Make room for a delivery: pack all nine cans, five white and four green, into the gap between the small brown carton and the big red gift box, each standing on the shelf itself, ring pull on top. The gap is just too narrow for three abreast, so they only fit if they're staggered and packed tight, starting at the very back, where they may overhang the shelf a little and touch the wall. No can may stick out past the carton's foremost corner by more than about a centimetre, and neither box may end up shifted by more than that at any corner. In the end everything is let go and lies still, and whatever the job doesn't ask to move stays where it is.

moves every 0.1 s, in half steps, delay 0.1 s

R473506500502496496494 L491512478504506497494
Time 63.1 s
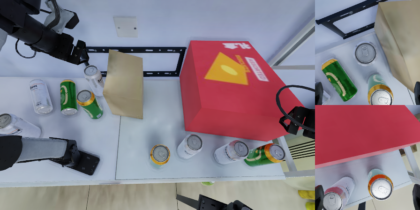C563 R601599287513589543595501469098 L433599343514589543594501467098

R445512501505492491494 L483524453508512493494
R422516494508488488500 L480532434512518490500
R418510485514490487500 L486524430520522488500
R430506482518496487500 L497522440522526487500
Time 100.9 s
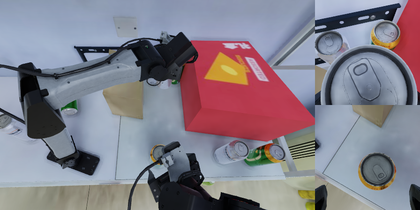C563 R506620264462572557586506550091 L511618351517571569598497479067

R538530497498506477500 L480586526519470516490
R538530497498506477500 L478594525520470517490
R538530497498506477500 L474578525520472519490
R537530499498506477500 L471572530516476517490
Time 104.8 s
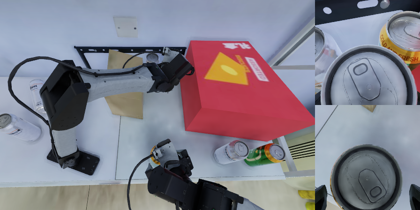C563 R506639270473577557588496548091 L513637363510561579599503486067

R477526518501492507500 L476554517506492514490
R477498511503492513500 L473558513506490514490
R479478510503494515500 L472558511504490513490
R484480505503494513492 L470566507501492516490
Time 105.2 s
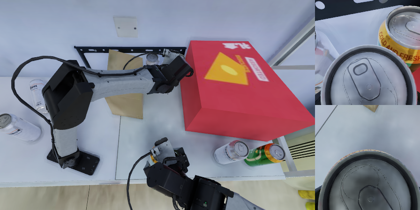C563 R505643272471577557587497548091 L513640364510560579599503485067

R489484503502494510492 L468574502499492520490
R496488500501496507460 L466576496493496523490
R501492498500500504460 L463586488486498527490
R501494498498500504460 L463576476484498528514
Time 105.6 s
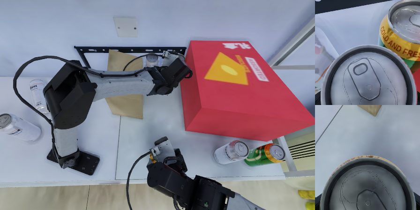C563 R504642272470575558587498548067 L513642364510560580599503485067

R501494498499500502460 L461566467481498528510
R489486508503498508460 L470538471487498520509
R477476518507498513460 L481506479494498508500
R471472521510498516490 L488488487498498499500
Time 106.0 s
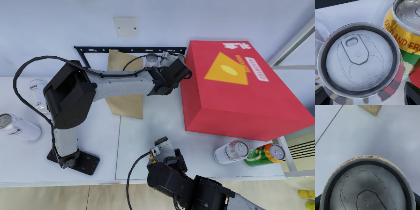C563 R504642272470575558588498548067 L512642363508561579599505485077

R473442522511498519490 L485482477501498498500
R475414523511498522490 L481492463501498498500
R478392525512498524490 L478508455499498502500
R477382524514498525490 L476532454494498508500
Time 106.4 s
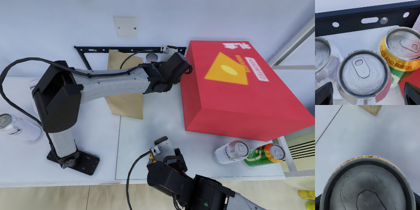C563 R505641273470576557588498548067 L512631362513555582599497486077

R474396529514498525490 L477538457493498510509
R477418531511498522490 L478540460493498510509
R481436533508498515490 L478538460493498510506
R482442531507496513490 L481534463493500510500
